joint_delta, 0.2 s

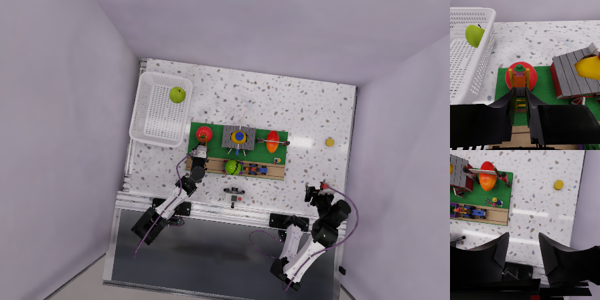R joints -28 48 62 -61 -27 -25, 207 -337 236, 74 12 -66, 15 -99 -1, 56. L joints -33 77 22 36 -32 -9, 339 180 106, 96 -1 -27, -1 -100 -1, 17. Camera 274 52 1429, 4 1 -100, 13 -99 -1

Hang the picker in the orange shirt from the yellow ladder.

R500500500500500500499 L499503499502490491485
